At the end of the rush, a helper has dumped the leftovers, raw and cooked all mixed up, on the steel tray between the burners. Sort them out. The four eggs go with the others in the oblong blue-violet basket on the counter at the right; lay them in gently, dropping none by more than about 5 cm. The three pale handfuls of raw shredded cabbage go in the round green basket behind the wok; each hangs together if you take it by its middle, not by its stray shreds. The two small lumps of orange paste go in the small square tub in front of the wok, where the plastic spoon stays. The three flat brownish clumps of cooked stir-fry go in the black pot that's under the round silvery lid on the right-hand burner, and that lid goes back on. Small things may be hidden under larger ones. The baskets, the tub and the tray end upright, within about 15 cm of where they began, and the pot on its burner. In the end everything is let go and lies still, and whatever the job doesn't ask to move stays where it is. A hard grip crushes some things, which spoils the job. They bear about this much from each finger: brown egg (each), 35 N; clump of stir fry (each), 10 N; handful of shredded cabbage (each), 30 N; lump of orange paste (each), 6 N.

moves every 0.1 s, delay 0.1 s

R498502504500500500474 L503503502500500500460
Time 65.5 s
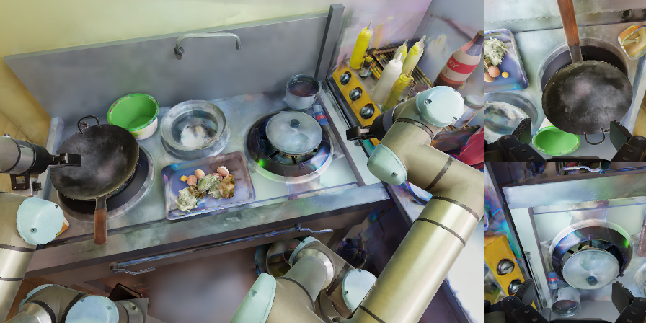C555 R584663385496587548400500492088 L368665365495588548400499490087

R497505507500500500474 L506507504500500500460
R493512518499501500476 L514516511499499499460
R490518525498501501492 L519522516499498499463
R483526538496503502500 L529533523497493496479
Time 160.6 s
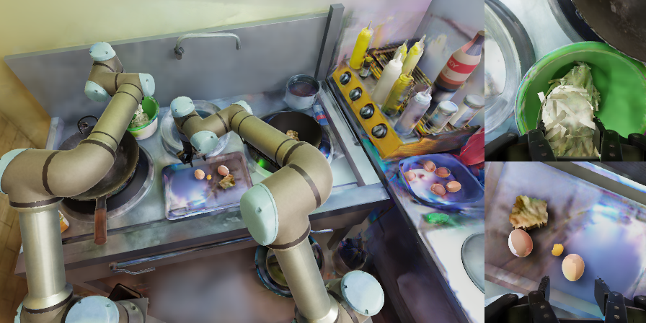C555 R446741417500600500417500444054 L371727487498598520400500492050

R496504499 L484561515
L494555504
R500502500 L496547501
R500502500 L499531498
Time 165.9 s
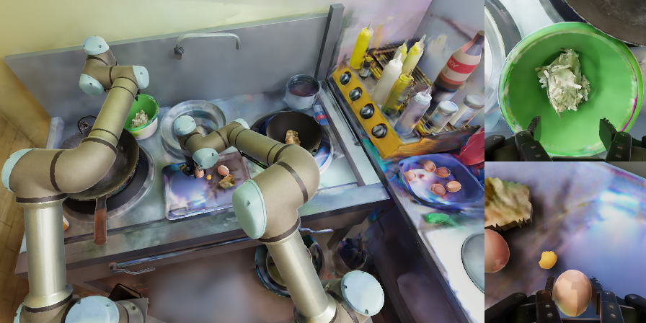C555 R446759416501600499417500445042 L367721491499598520400500493068

R500479501
R500490500
R500495500
hold
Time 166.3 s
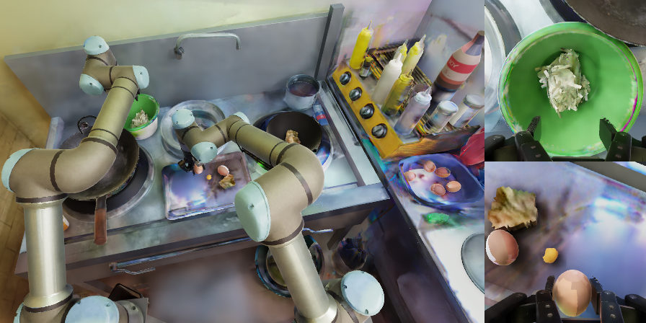C555 R445754416501600499417500445042 L367721491499598520400500493068

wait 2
R500494500
R500489500
R500474500500501500500 L504500497500500500466
R500464501 L507500494500500500466
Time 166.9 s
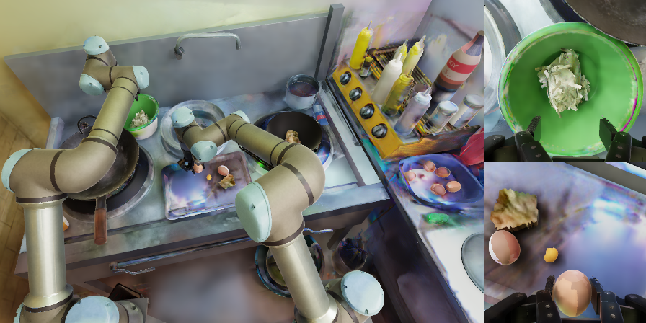C555 R446750416501600499417500445042 L367721491499598520400500493068

R505447500501503501500 L518500484500500500466
R510439499501504501500 L526501478500500500483
R526439496500507500500 L538501466499499500500
R538447494500509500500 L545501460
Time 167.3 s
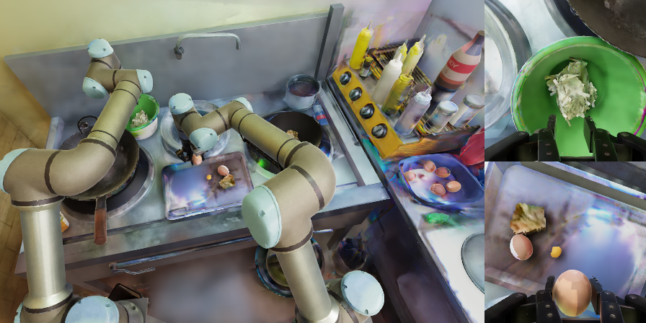C555 R449730415500600500414500449042 L375721484499598520400500493034

R558463491500512500500 L553501453497499500500
R568474489500514500500 L555501451496499500500
R576488488500517500500 L557501450495498499500
R576495487500519500500 L556502449495498499500
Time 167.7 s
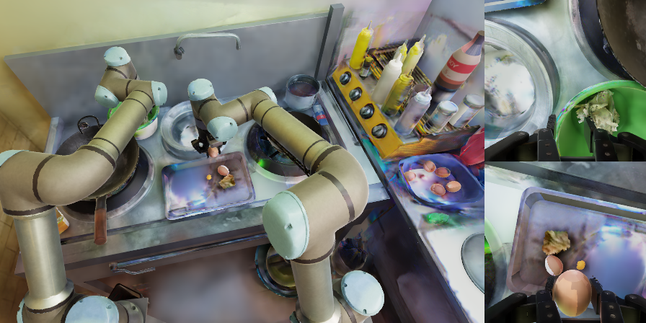C555 R472719412500600500407500464042 L395721467499599516400500491034

R577500487500521500500 L557501449495498499500
R577499487500522500500 L557501449495498500500
R577500488500524500500 L557502448495498500500
R577500487500525500500 L556504449494498500500
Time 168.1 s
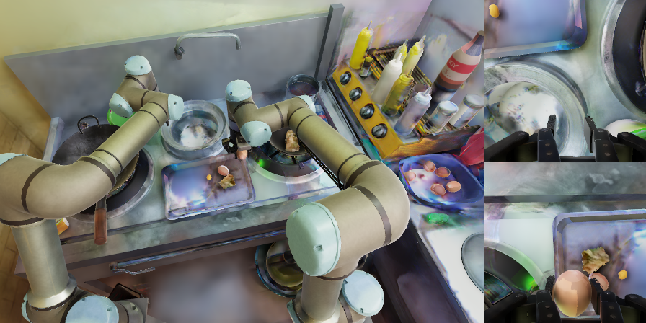C555 R500719408500600500400500491042 L416721449499599510401500489034

R577500487500526500500 L556509449494498499500
R577500487500526500500 L556514449494498499500
R577501487500527500500 L554523450496498500500
R577501487500528500500 L552528452496498500500
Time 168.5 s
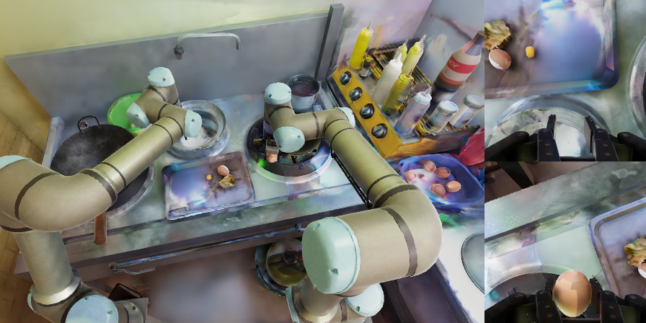C555 R528719405500600500403500524042 L436725432500600504401500486034

R576501487500528500500 L546536458497498500500
R576500487500528500500 L542540462497499500500
R577500487500528500500 L532539471
R577500486500528500500 L525535476
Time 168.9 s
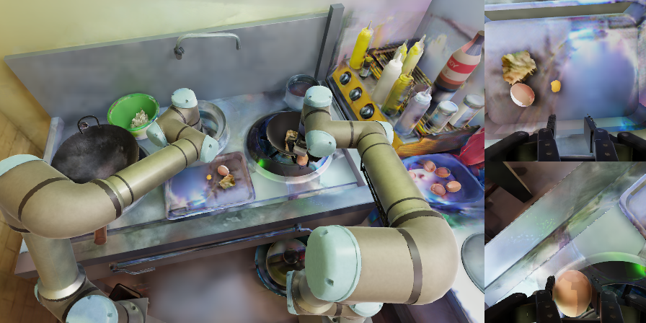C555 R556718401500600500417500556042 L452738418500600501401500485034

R577501487499527500500 L515525485
R577501486499527500500 L511518489
R577501487499526500500 L505509495
R577501486500525500500 L503506497
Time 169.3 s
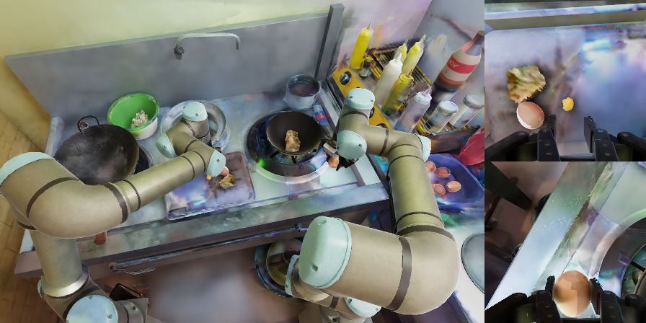C555 R584718397500600500441500581042 L457744415500600501401500485034

R577501486500523500500 L500503498
R576501486500522500500 L500503498
R577501487500521500500 L500503499
R577501488500519500500 L501502499
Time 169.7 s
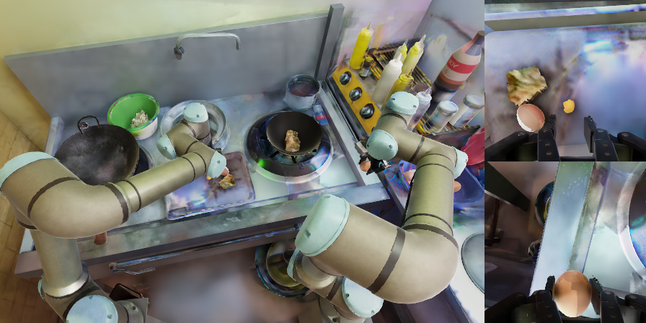C555 R612718393500600500466500594042 L457744414500600501401500485034

R577501487500516500500 L500502499
R577501487500515500500
R577504487500512500500
R577509488500510500500
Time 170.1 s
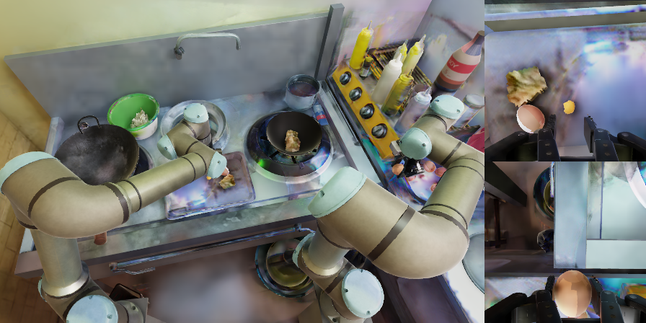C555 R640719389500600500485500599042 L457745414500600500401500485034

R569521489500506500500
R562530490500505500500
R542543493
R528549495
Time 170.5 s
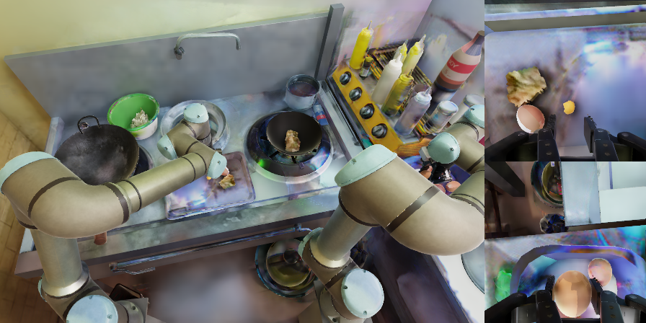C555 R663728386501600500492500600042 L457745414500600500401500485034

R510548498
R504540498
R500527500
R500520500
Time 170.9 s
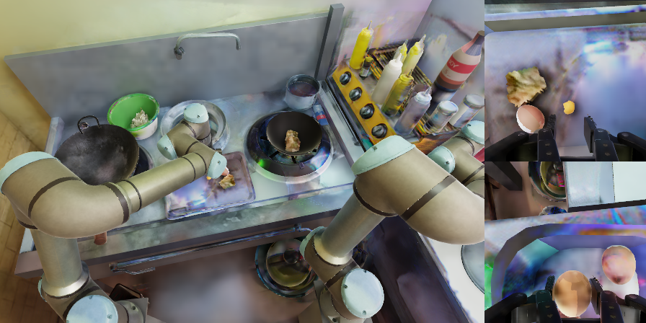C555 R665743385500600500492500600042 L457745414500600500401500485034

R500510500
R499506499
R499502499
hold
